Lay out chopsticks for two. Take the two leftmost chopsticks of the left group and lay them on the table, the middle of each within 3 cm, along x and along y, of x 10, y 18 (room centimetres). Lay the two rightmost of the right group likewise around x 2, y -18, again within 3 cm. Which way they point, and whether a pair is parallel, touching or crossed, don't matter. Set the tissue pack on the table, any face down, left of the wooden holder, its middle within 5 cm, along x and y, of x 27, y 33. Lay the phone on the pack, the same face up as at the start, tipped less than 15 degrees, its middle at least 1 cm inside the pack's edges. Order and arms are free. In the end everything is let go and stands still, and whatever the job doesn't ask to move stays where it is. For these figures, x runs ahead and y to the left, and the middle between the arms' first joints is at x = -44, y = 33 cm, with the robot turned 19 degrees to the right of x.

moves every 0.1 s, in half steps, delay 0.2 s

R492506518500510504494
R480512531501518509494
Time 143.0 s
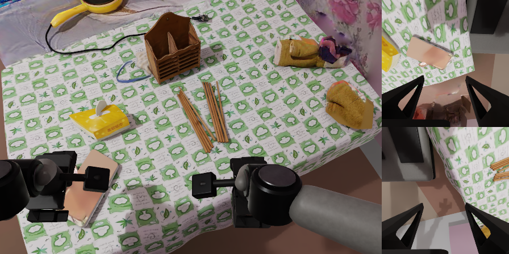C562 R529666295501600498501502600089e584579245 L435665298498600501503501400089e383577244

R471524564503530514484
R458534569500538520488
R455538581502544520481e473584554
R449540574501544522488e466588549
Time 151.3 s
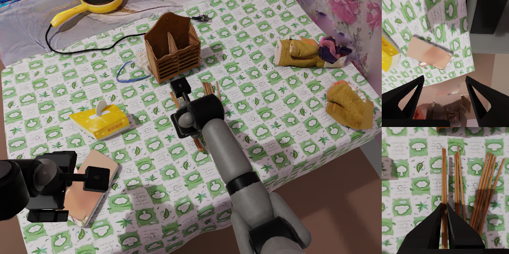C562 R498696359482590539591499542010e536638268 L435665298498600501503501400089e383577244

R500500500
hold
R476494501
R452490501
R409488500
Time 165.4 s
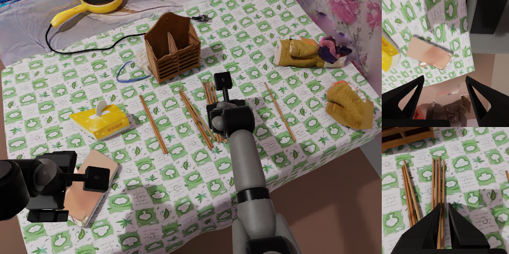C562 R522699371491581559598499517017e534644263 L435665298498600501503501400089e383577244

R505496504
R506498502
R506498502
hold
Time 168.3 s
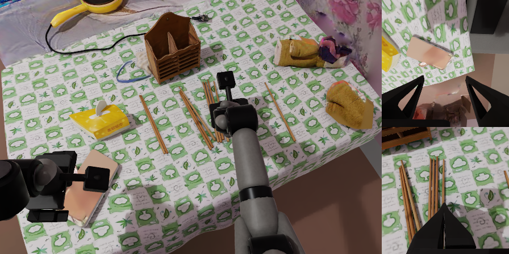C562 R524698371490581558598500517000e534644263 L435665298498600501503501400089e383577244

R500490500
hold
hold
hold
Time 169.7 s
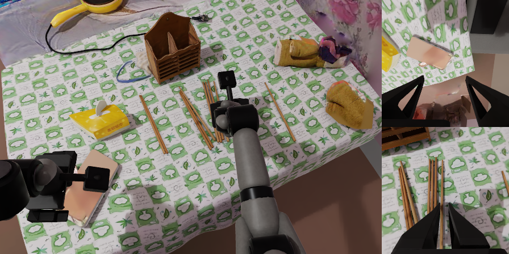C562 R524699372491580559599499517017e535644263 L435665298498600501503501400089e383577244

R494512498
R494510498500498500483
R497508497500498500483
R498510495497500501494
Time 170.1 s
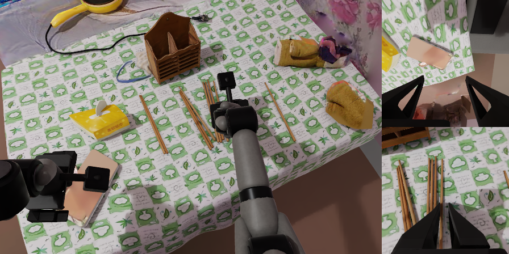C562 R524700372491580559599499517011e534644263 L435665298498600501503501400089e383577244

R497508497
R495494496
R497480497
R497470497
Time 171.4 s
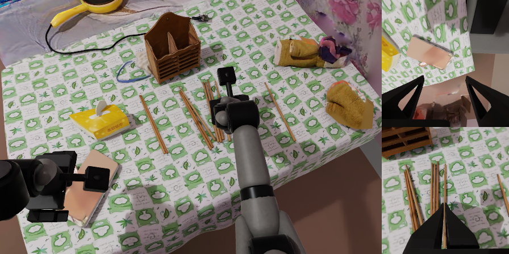C562 R524695372490580559599499517009e535644263 L435665298498600501503501400089e383577244

R499510502
R497500503
hold
hold
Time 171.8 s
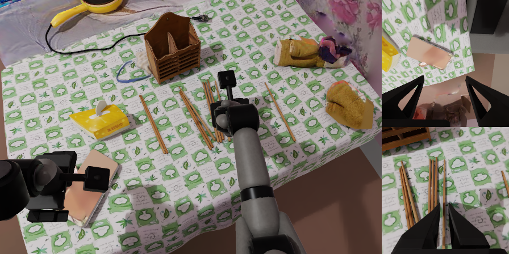C562 R524698371490581558599500517017e535644263 L435665298498600501503501400089e383577244

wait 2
R499508502
R497518501
R498520499
R497514501
R497508501
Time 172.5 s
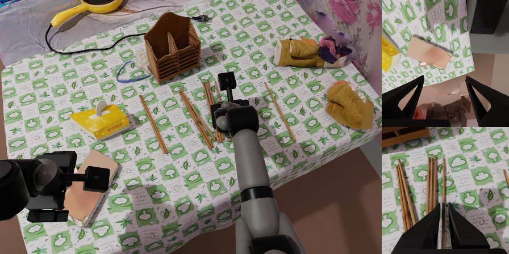C562 R524701371491581558599499517017e535644263 L435665298498600501503501400089e383577244

R497506501
R498506499500500500483
R498506499500500500483
R503506497498500499494
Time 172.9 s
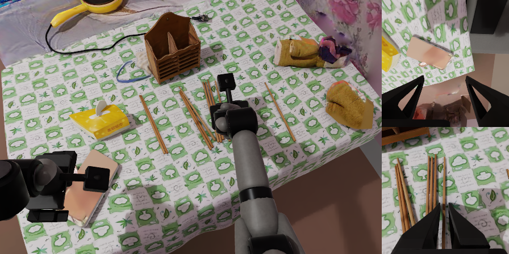C562 R524701372490580559598499517011e534643263 L435665298498600501503501400089e383577244

R503504497
R502490496
R501476498
R501466498
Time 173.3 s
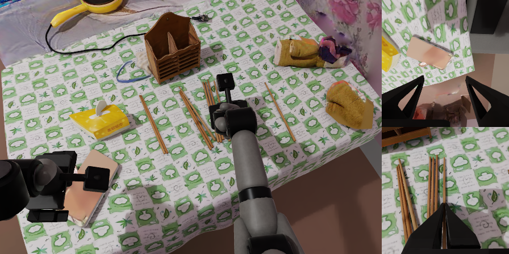C562 R523701372490580559598500517004e534643263 L435665298498600501503501400089e383577244

R502462501
R502476501
R504492502
hold
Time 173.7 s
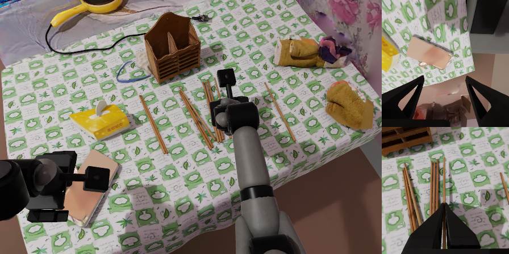C562 R523696372490581558598500518004e535643263 L435665298498600501503501400089e383577244

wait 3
R527494498500498500496
R551492498
R586490497501492498496
R608484502500490500496
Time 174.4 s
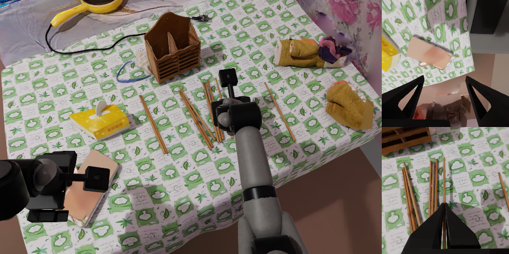C562 R526696371489581558598500518004e537643263 L435665298498600501503501400089e383577244

R626482505501490498496
R626482510503490497496
R603498502503492499496
R589508501500494500496
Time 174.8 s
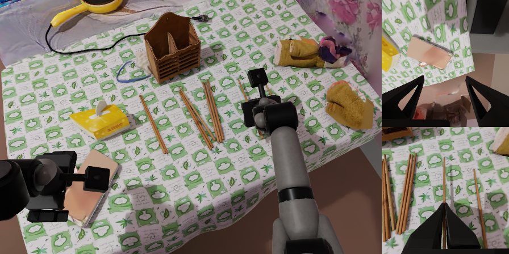C562 R546695370485581556597500525004e549639261 L435665298498600501503501400089e383577244

R550522504
R526528506
R504520506
R493510506
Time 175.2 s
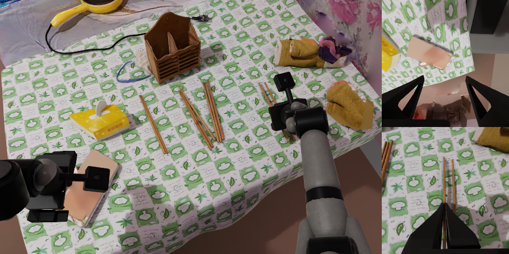C562 R561699369484582555596500528004e556635261 L435665298498600501503501400089e383577244

R500500500500500500496
R500500500
R496486505
R497488503
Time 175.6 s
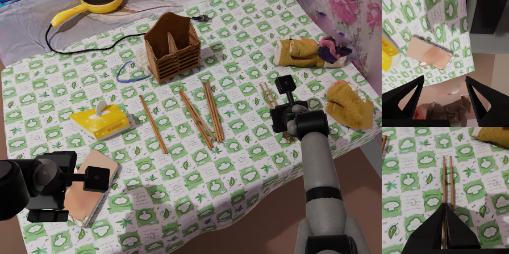C562 R562701369484581556596500528004e556634262 L435665298498600501503501400089e383577244

R498490504
R498496504
R501496503
hold
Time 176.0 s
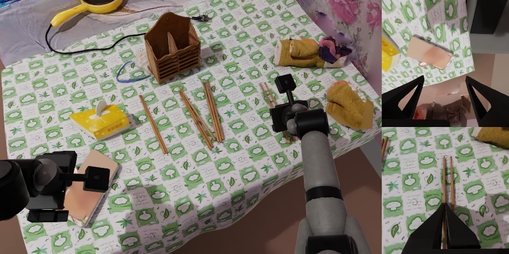C562 R562700369484582555596500528004e556634262 L435665298498600501503501400089e383578244

R499496502502500501514 L499504523501496492500
R499496502502500501514 L498508545503492484500
R499498502503498499512 L491518583505486472500
L490526600506482461500
R504480495 L486530616507480457500
R502462490 L496534613506480455500
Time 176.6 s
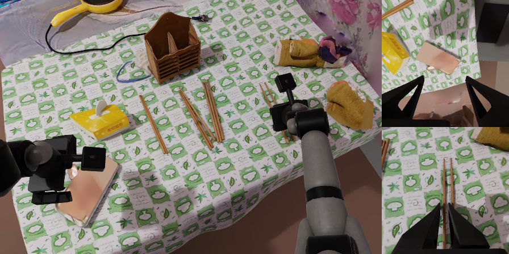C562 R562700370484581556596500528016e557634261 L435666311513599504509503400089e383581245

R506456466 L502534614506480455500
R509472437 L501532616506480455500e523574542
R518482406 L503530610505482457500
R520482391494502500500 L505526606507484457500
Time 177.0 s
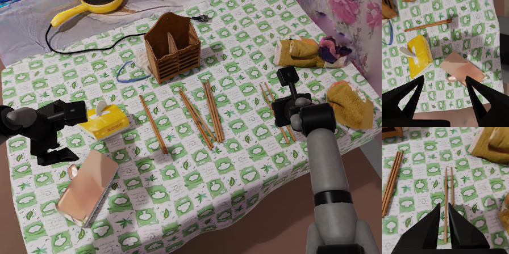C562 R561690367483580558595499530016e561635256 L432670335541590514524504403089e384593250

R515480387 L520536580505490467500
R514478389 L529554556501492477500
R511482392 L534556527499498487500
R509484395 L529548514499500493500
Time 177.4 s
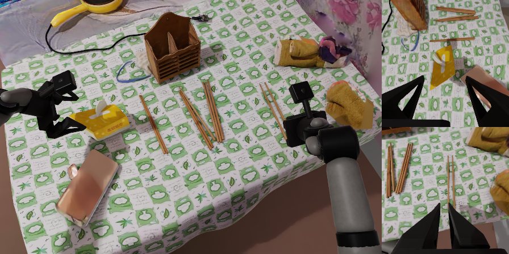C562 R564682349483580557596500529016e568640239 L432676355559577524536502407089e391606259

R502492418 L517524505
R498498438 L505506504
R495504465
R498508484
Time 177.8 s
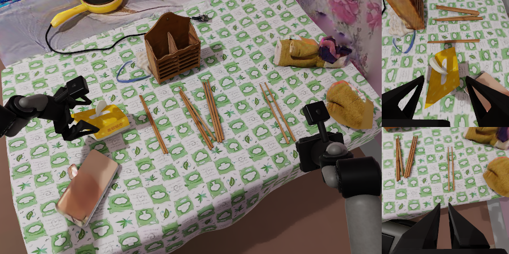C562 R567676332485581557596498528016e571642225 L436684358563574524536499407089e396613262

R498508495
R498508495
R496506494
R496506494
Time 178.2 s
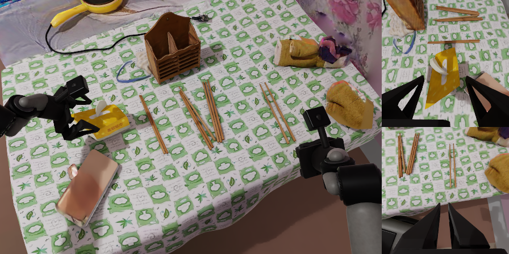C562 R567676330484581557596499528016e571643222 L436684358563574524536500407089e397613262

R498506495
hold
hold
hold
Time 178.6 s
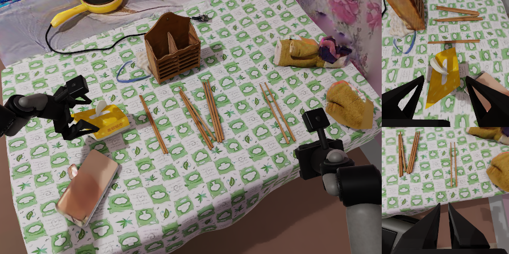C562 R566677329484581556596500529016e571643222 L436684358563574524536500407089e397614262

L503514499
L504526500
L505538498
L505542498
L504536500
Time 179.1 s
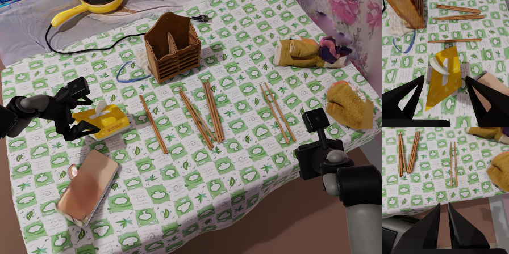C562 R566677329483581556596500529016e571643222 L436686359562574524536500407089e398615263

L507534499
L505520498
L503508497
L500500500500502500469
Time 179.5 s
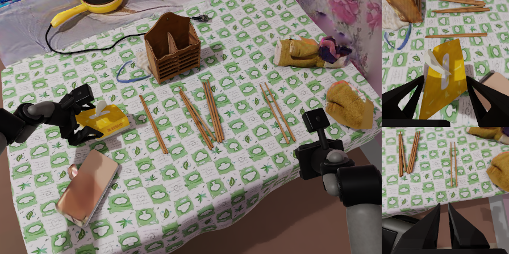C562 R566677329483581556596500529016e571643222 L437693359562574524536500407089e401618264

L500500500500502500469
L500500500500500500482
L500500500500500500491
L500488500500500500491
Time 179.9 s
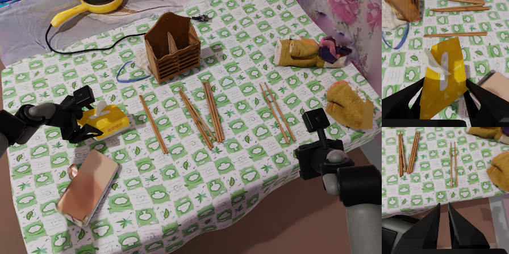C562 R566677329483581556596500529016e571643222 L437694358563574523535500406068e401619264

L502474501500500500491
L504464502
L501462503
L501474503
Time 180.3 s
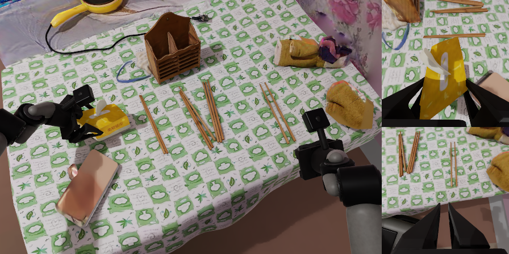C562 R566677329483581556596500529016e571643222 L437692358563574523535499406068e401618264

L502488501
L503496499
L504496500
L504496500
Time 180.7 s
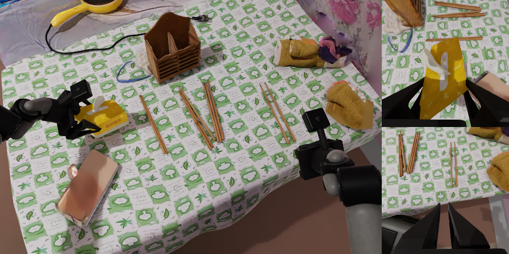C562 R566677329483581556596500529016e571643222 L437688358563574523535499406068e399616263

L504496500
L502496501
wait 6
L497500507500492500490
L492500514500482500490
L486500522500470500490
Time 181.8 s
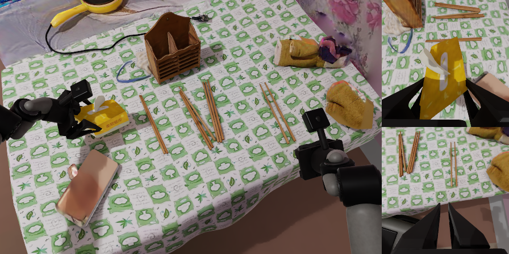C562 R566677329483581556596500529016e571643222 L437688358563574524536499407068e399616263

L482502527500462500490
L479504530500458500490
L475504533501454498490
L476502536501454498490
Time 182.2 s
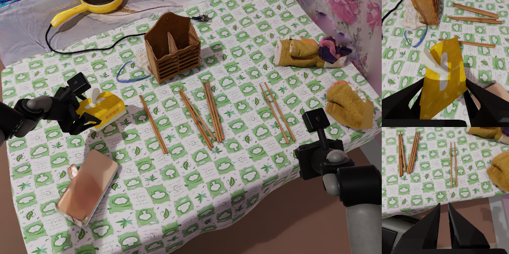C562 R566677329483581556596500529016e571643222 L434687364555575537556500417068e399616263

L487500536501456498490
L489500537501456498490
L487498536502456496490
L485502535502456496490
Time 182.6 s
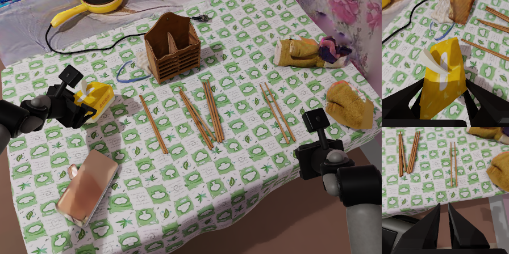C562 R566677329483581556596500529016e571643222 L428688370539575553580501440068e401620263

L482508533499454497490
L480510531498456499490
L485508531499458497490
L489516526500464496490
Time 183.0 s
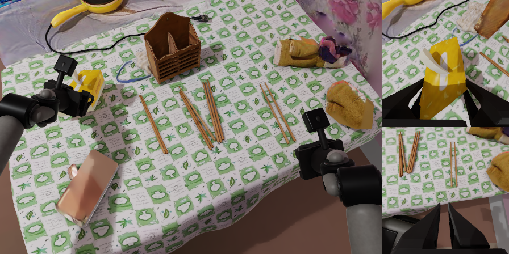C562 R566677329483581556596500529016e571643222 L424687378521574564595501468068e407624267

L492526518499472497490
L498532510498486499490
L499530508500494500490
L500516506
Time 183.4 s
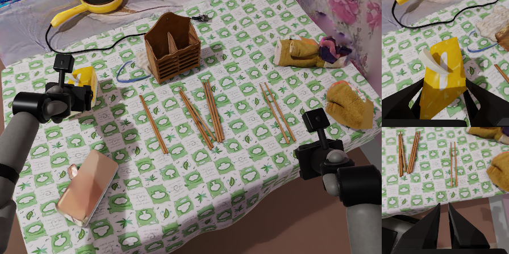C562 R566677329483581556596500529016e571643222 L421691382507575566599500490068e416626271

L501506503
L501506498501500498524
L499504497501500498524
L498504499501500498517
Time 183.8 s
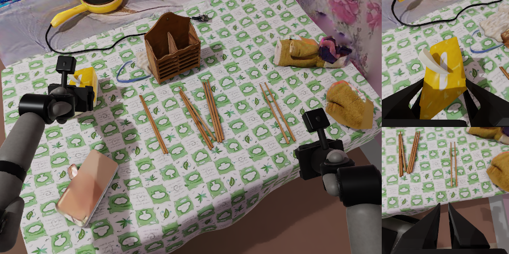C562 R566677329483581556596500529017e571643222 L421693383506575566600500492070e418626272

L500504500
L499506497
L497508497
L497506497
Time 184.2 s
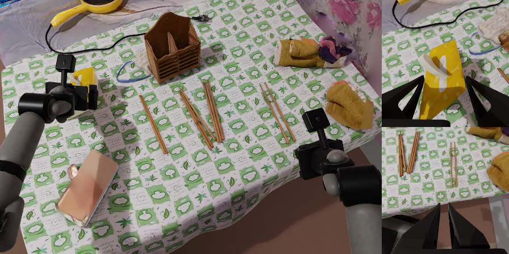C562 R566677329483581556596500529017e571643222 L422692383506574567600499491089e418626272

L496502498
hold
hold
L501486498
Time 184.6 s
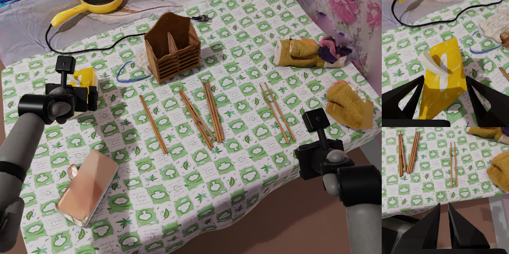C562 R566677329483581556596500529017e571643222 L421693383506574567600499492089e418626272

L501472498
L500460496
L495456491
L496450464
L493444439498502504500
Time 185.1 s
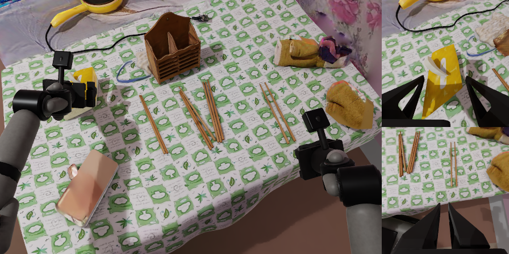C562 R566677329483581556596500529017e571643222 L422687383507573568600498491089e415627270

L490466431493516510500
L486488435489528515500e448500454
L491502440488540519500e446478464
L497508445490548519500
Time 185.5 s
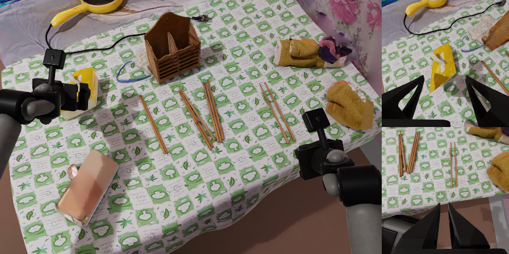C562 R566677329483581556596500529017e571643222 L421677373509575566599502484089e405628262

L492512447488550523500
L487498453490548524500
L492490457491550522500
L495496455491552522500
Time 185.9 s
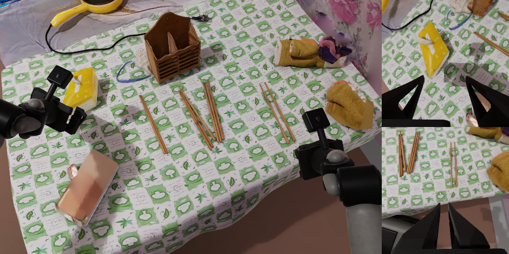C562 R566677329483581556596500529017e571643222 L421681361519583553587511453089e395620256

L492500453490550524500
L494500452489550521500
L496498453489550521500
L494498452489550521500
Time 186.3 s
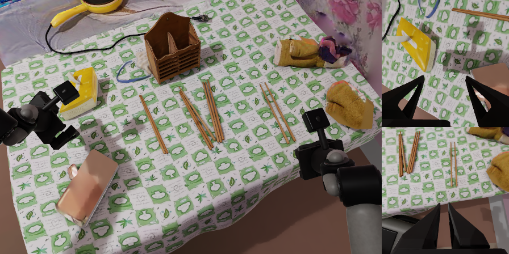C562 R566677329483581556596500529017e571643222 L420682351523589539563517424089e388608254

L497500451489550521500
L496500453490550519500
L498500454490550519500
L497502451489550521500
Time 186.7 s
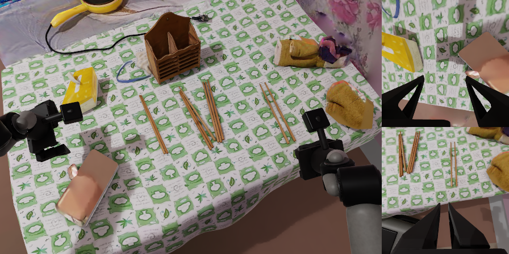C562 R566677329483581556596500529017e571643222 L419683341521595523529517406089e386600252

L498502449489550521500
L500502450490550519500
L498502454490548519500
L498504454490546519500
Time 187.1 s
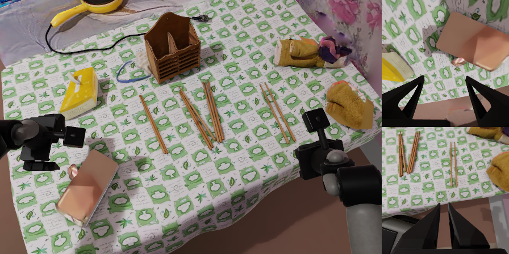C562 R566677329483581556596500529017e571643222 L419684331512599510492511401089e384595251

L500524463492536514500
L501542472493528510500
L499552482495514507500
L504558484495504502500
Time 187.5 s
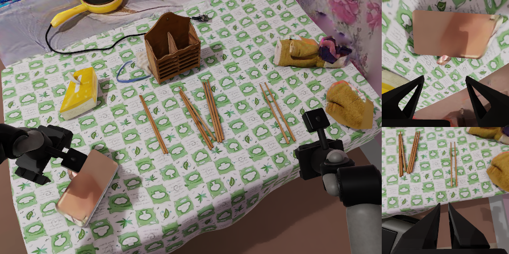C562 R566677329483581556596500529017e571643222 L418686325502600503463503407089e384593250

L506536492
L506516496
L504504500
hold
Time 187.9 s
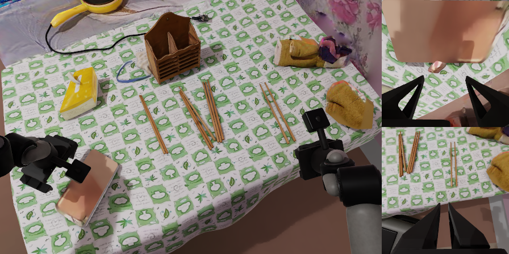C562 R566677329483581556596500529017e571643222 L417695322499600499460499408089e385597251

hold
L502522501
L503542499
L512542492
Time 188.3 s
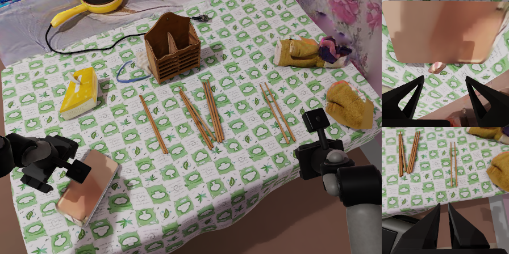C562 R566677329483581556596500529017e571643222 L417695322500600500460500408089e386598252

L526532485
L537514483
L540504482501498498500
L559500473501496498500
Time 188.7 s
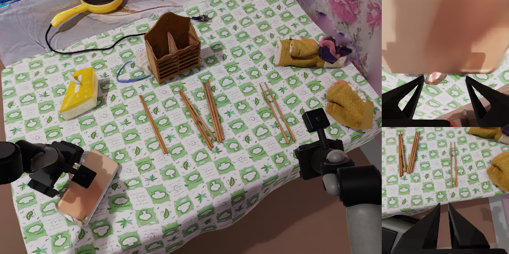C562 R566677329483581556596500529017e571643222 L419701321499600499460499408089e387601253

L569500464501494498500
L583502457498496495500
L585502458498496495500
L581502463499494497500
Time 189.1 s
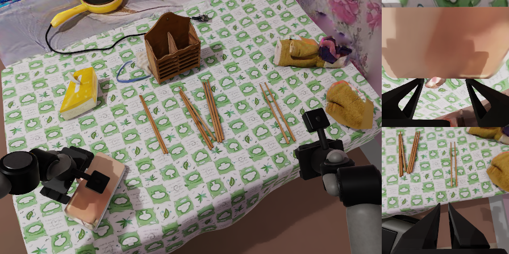C562 R566677329483581556596500529017e571643222 L428701317498600501464500407089e388602253

L583504457497496497500
L584502460497496497500
L583504457496496498500
L584502460497496497500
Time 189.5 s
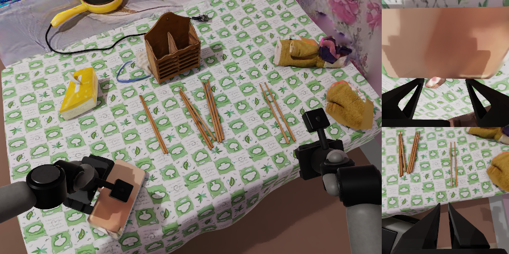C562 R566677329483581556596500529017e571643222 L442701311499600502469501405089e390606254

L588502457495496496500
L500500500500500500500
L500500500500500500500
L478502506
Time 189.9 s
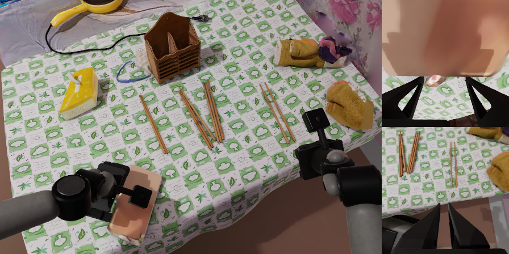C562 R566677329483581556596500529017e571643222 L452701307497600502474501404089e393609257

L480502507
L488500503
hold
hold
